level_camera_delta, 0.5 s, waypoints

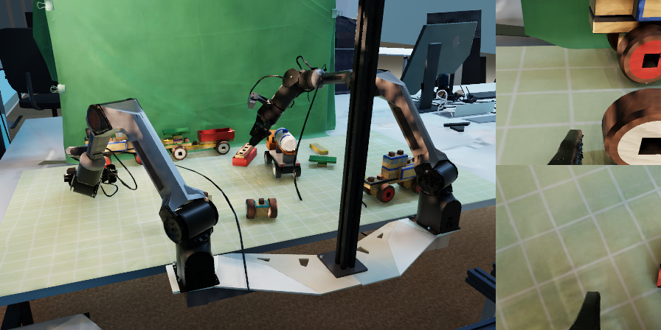R 20 381 1235, -56 82 7, 3 -6 100, 72. L -468 463 1134, -26 24 93, 96 2 27, 78. Camera 499, 0 36 93, 100 0 0

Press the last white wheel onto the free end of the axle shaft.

R500500500500500500499 L493508520498498499501
